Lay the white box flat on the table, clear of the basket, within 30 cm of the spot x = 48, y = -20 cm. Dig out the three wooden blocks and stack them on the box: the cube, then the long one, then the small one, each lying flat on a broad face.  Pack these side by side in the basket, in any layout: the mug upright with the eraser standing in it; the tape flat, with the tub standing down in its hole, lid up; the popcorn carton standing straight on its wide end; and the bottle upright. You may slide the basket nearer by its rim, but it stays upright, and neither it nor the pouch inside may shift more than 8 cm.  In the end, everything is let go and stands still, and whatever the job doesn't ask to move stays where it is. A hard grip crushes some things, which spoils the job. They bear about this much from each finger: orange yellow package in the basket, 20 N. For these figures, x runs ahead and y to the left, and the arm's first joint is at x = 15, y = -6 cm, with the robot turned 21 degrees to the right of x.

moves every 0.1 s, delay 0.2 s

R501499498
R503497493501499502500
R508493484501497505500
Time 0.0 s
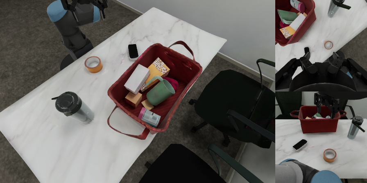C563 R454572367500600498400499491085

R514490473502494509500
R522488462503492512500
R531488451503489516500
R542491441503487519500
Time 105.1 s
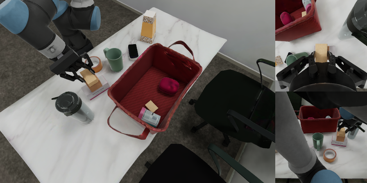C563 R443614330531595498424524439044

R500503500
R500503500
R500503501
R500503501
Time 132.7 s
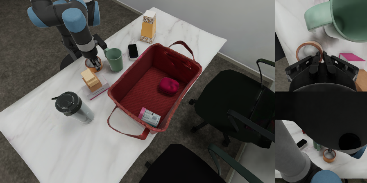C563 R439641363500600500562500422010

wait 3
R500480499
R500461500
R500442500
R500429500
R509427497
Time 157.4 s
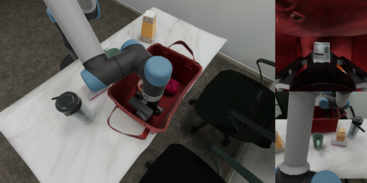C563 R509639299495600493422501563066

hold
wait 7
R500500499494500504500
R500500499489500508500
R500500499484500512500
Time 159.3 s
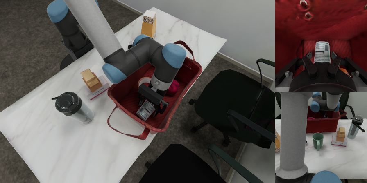C563 R509638298472588462422502562074

R499504502489500509500
R499505502494500505500
R499505502497500503500
R499506502
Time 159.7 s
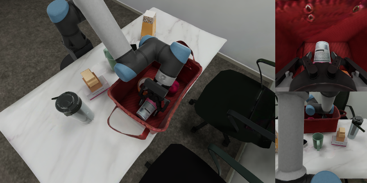C563 R509637298463579451422502563074

R499506502
R499505502
R500504502
R500503501
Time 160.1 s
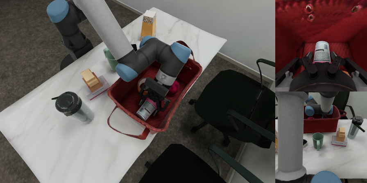C563 R509638298461578450422502563074

hold
hold
hold
hold
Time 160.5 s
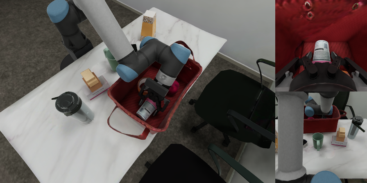C563 R509639299461577450422501563074

hold
R500498500500500499460
R500498499500500499460
R500498499500500500460
R500498499
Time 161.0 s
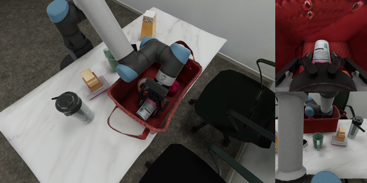C563 R509639299461578450422501563068

R500498499500500500460
R500498499500500500460
R500498499500500500460
R500498499500500500460
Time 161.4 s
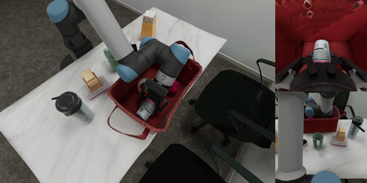C563 R509639299461578451422501563057

R500498499
hold
hold
hold
R500487500
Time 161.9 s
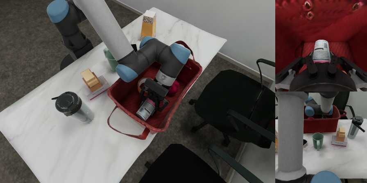C563 R508639299461578451422501563057

R500475501
R500464501
R500456501
R500451504507497497490
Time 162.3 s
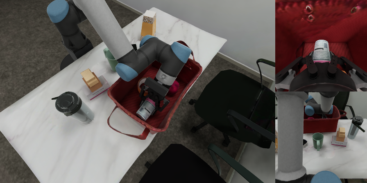C563 R508635299461578451422501563057

R501447508514494495490
R501445512521492493490
R501444516526490491490
R501443520528489490490
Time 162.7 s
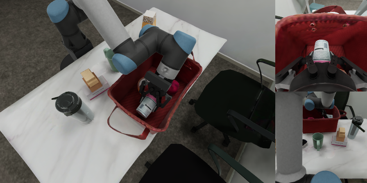C563 R509622300466583457420498560057

R501442522530489490490
R501441524530489490490
R501441525530488490490
R500441526530488490490
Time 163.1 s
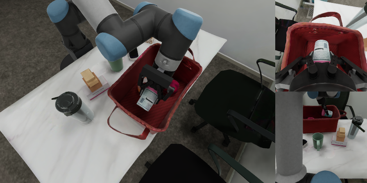C563 R509608305476594476414491551057

R500441527530488489490
R500441528531489489490
R500440529531489489490
R501440529531489490490
